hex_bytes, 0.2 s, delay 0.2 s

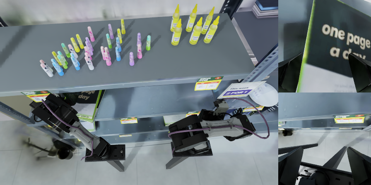R 309 814 303, -31 61 74, 93 34 11, 87. L -429 888 480, 18 36 92, 91 -40 -3, 87. Camera 931, -1 87 50, 100 1 0

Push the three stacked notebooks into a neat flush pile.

7C87218788EA768783000800800800800800800000
